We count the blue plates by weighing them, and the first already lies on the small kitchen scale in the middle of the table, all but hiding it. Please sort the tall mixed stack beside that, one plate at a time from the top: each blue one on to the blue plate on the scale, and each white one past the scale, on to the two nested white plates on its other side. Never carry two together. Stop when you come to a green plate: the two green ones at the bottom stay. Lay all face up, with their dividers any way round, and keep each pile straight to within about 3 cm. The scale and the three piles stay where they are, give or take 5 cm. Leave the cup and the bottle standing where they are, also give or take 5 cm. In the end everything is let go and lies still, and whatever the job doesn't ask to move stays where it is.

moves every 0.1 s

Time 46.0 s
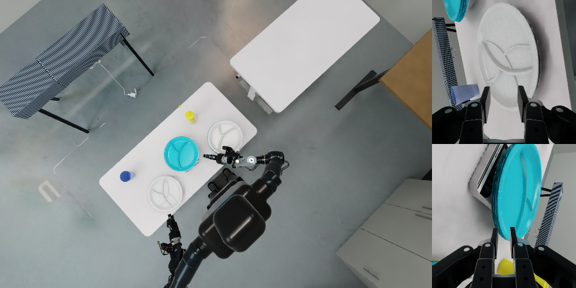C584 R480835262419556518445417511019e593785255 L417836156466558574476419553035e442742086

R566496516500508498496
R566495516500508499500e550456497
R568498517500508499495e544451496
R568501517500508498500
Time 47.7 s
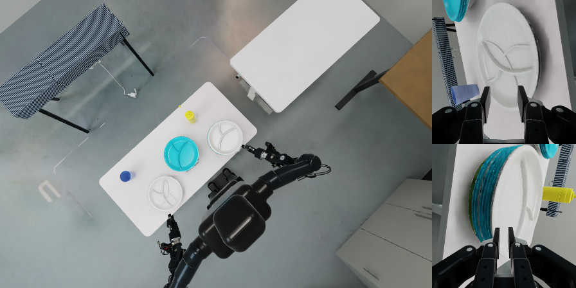C584 R545836279428557540450418527014e622746250 L417836156466558574476419553035e442742086

R499522501
R493519503
R488512506
R490506505
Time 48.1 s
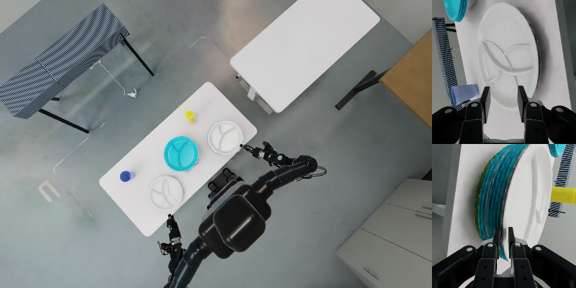C584 R543843281428557540450418527014e621753248 L417836156466558574476419553035e442742086

R495503502
R498502500500501500486
R499501500500500500486e501503494
R499500500500500500495
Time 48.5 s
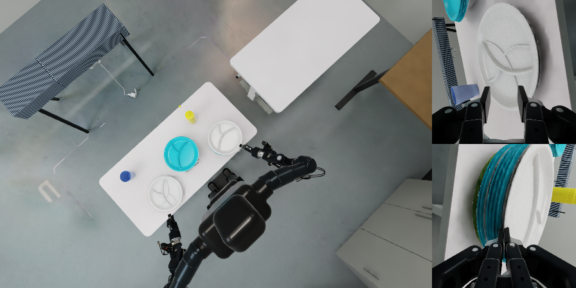C584 R542843281428557541450418527003e621755247 L417836156466558574476419553035e442742086

hold
hold
hold
hold
R503498498
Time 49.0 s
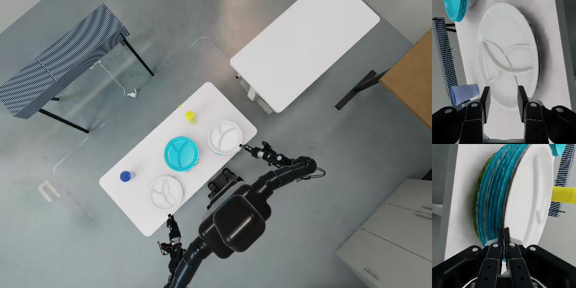C584 R542843281429557541450418527003e621755247 L417836156466558574476419553035e442742086

R506495496
R507495496
R506495498
R504497500500500500514
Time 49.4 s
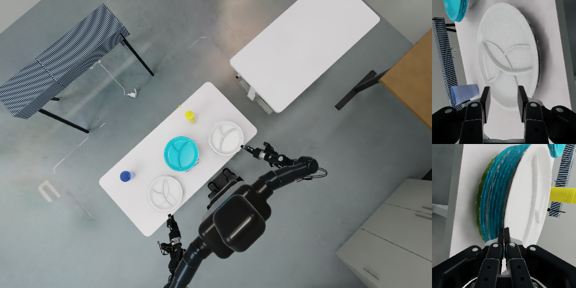C584 R544842279429557540450418528003e622752246 L417836156466558574476419553035e442742086

R501498501
hold
R500499501501500500493
R500500501501500500491
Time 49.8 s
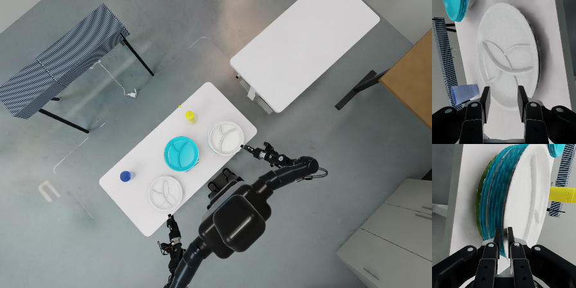C584 R544842279429557540450418527009e622752247 L417836156466558574476419553035e442742086

R500500500500500500495
hold
hold
hold
hold
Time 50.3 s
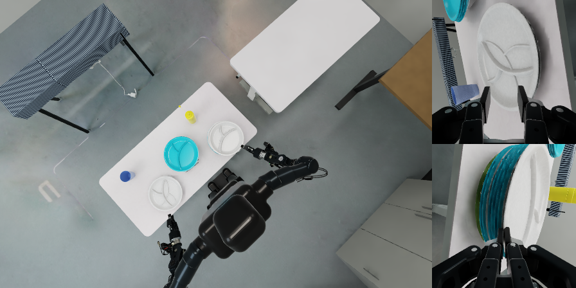C584 R544842280429557540450418527005e622752246 L417836156466558574476419553035e442742086

R498503502500500500510
R495505503500500500510
R496504502
R498502500e501504495
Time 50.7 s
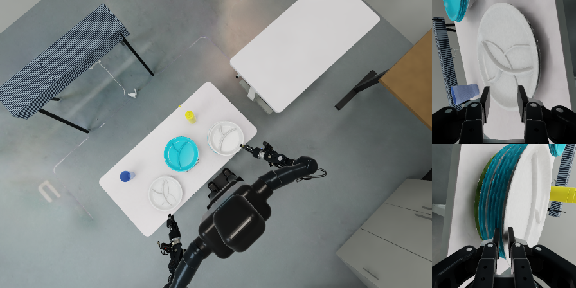C584 R543843280429557540450418527014e622753246 L417836156466558574476419553035e442742086

Re501502495
hold
hold
R500500500500500500485
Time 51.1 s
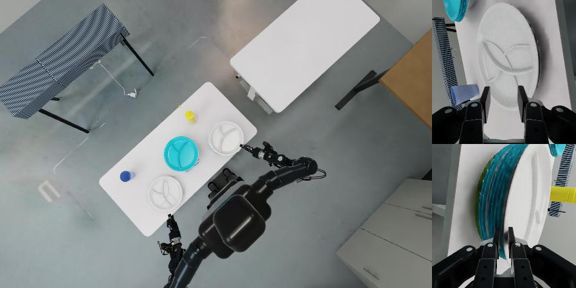C584 R543843280429557541450418527010e622754245 L417836156466558574476419553035e442742086

R499499500500500500485
R499499500500500500494
hold
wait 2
R498492499501500501497 L502499508500502500500
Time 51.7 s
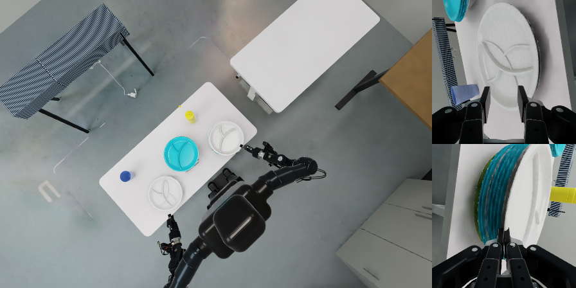C584 R543842280429557541450418527004e622754245 L417836156466559574476419553035e442742086

R496484499501499502497 L504497516500504500500
R480478497501496503497 L507490537502508501500
R466475496502494503497 L510487553502512501500
R447480494502491503497 L512483565503514501500
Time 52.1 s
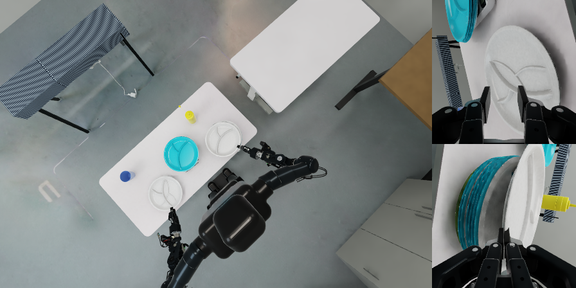C584 R534836278425555537450417524003e621753248 L421834171476559577483419556035e440745088

R436489492501489502497 L512481569503514501500e491522512
R428491491501489503497 L514480572504515501500
R426490492501489504497 L514479573505515501500
R426490491501489504497 L514480573504515501500
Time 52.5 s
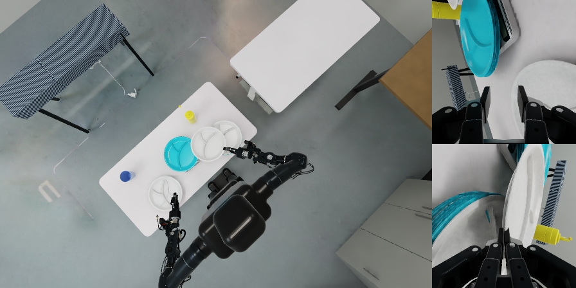C584 R508834274420555525447417516003e613767253 L427829197492557582494418557035e435756095

R427490492501489503497 L514479574504514501500
R431491492501489504497 L515483572504513501505
R434490492502490505497 L516487569504512501505
R446493493501492504497 L516495557503509500500
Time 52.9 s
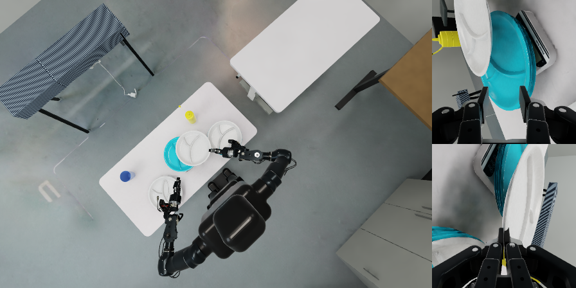C584 R483833270416553513448415507003e597780258 L433825223506555583504417555039e431769110

R454493494501493504497 L514500546503505500500
R470495497501496503497 L511505529502503500500
R481496498500497502497 L508504518
R491498499 L504502508
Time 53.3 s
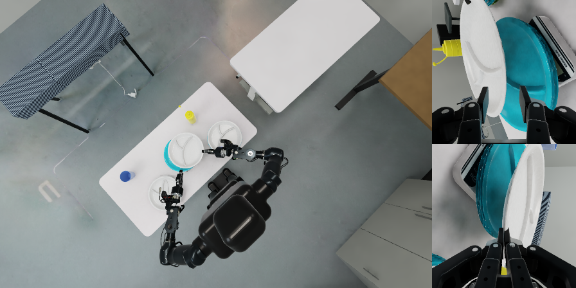C584 R472832269414550509450414504003e589784261 L437827233509554584506416553039e430775119

R495498500 L502500504
R498498500
R498498500
R498498500
R498498500
R499498500
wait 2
L505507510
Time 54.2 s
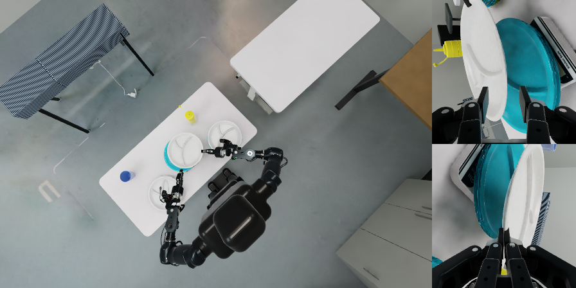C584 R472831269414550508450413504003e588785261 L437827234509554584507416553039e431776121

L508515520
L508515525
L503513524
L501505513500499500483
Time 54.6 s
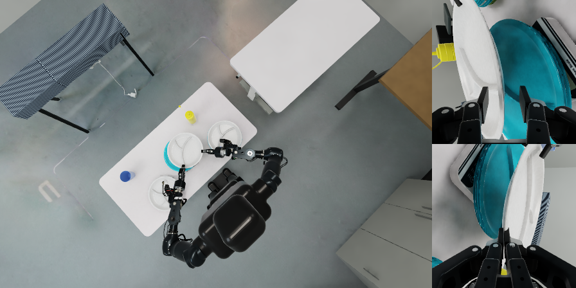C584 R472831269414550508450413504003e588785261 L439833242509554584507416553037e433780129

L501499502500499500483
L499498498500499500466
L498501498500499500475
L498501499500499500488
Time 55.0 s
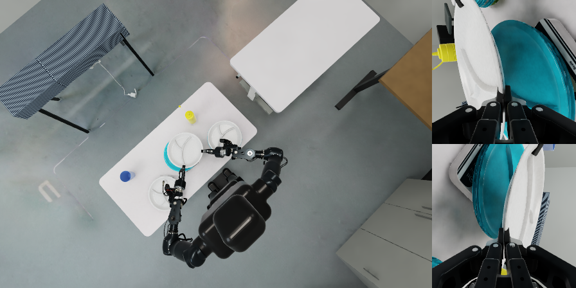C584 R471831269414550508451413504003e588784261 L440832243509553584507415553005e433781129

L499501499
L499501499
L499501499
L499501499
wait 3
R500500500500500500521
R500500500500500500521
R500500500500500500516
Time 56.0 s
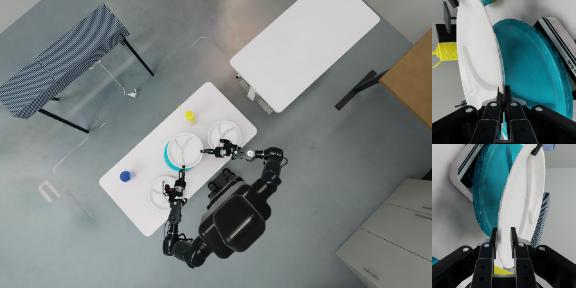C584 R471831269414550508450413504021e588784261 L439833242508554584506416553004e433781129

hold
hold
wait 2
R508497500 L498500493500499500497
R516493500 L495500486500498500497
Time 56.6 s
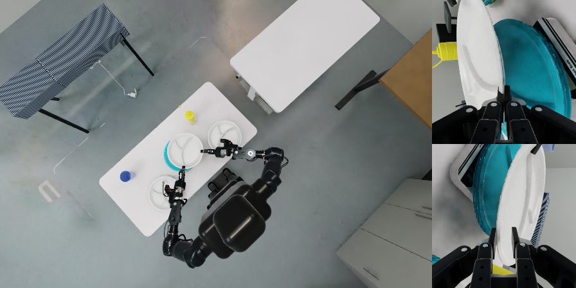C584 R473830269413549508451413504023e591783261 L439833241508554584506416553004e433780126

R538495503499505497500 L488501467500494500497
R556499507498509495500 L483500453500490500497
R568508509498511492506 L481504440499488500497
R572513512497512490506 L481504435499488499497
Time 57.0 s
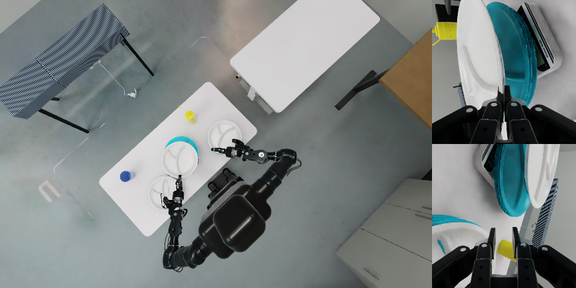C584 R495829273419555518446417512026e606772258 L432832223496552585499415552004e435774111

R574514512496513490506 L480505432498488499497
R574514513497513490500 L479505432498487500497
R572515512497512490500 L480507433498487500497
R569514512497512490500 L481510433498488500497
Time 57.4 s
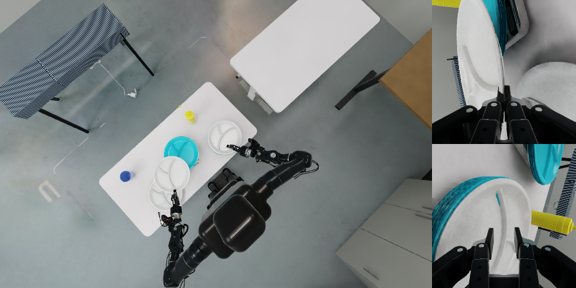C584 R523834279430565529440424526030e618755254 L423833197481552583489415551004e440762095

R558512509498510492500 L482517435498488500497
R548510506498508493500 L481525435498488499497
R534508504498506495500 L484533443497489499497
R522505503499504496500 L486537451497491499497
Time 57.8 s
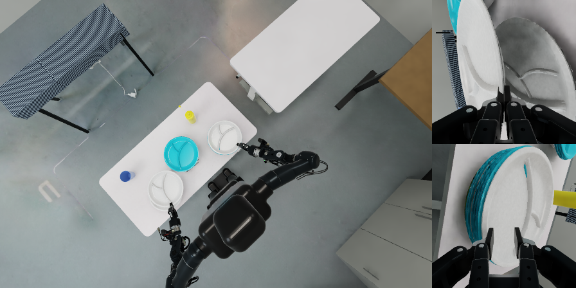C584 R539837281438571534437429533030e621745253 L416843173469554578481416551004e445758089

R511503501 L492535467497494498497
R504502500 L495533478497496498497
R501501500 L498521492498498499497
Re498497504 L498514498499498499497
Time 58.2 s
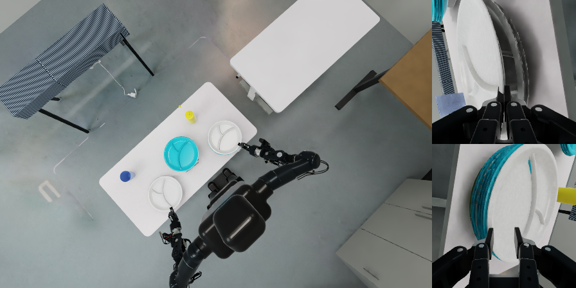C584 R540837282440572535437430534030e621744253 L414854165466558574477418553004e448762090

Re498497504 L499506501
L501503501
L501501501
hold
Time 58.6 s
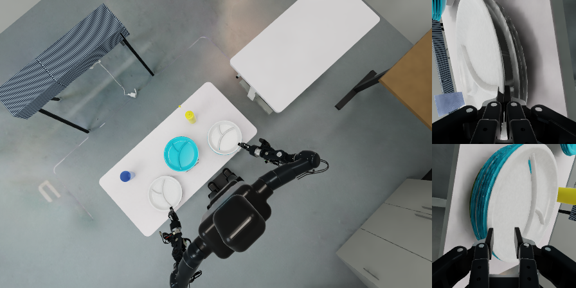C584 R540837282440572535437430534030e620744254 L413855165465558574476418552004e448763091

hold
hold
hold
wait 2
R500516500 L501501500500501500514
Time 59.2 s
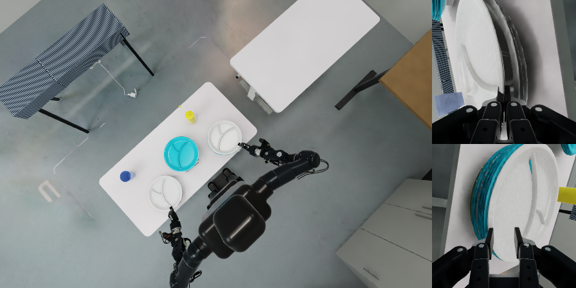C584 R541838282440572535437431534030e620745254 L414855165465558574476418553005e448763091

R500532500 L501501500500501500508
R499532500 L501497498500500500507
R498523500 L502496494
R498513500 L504493488499500500505
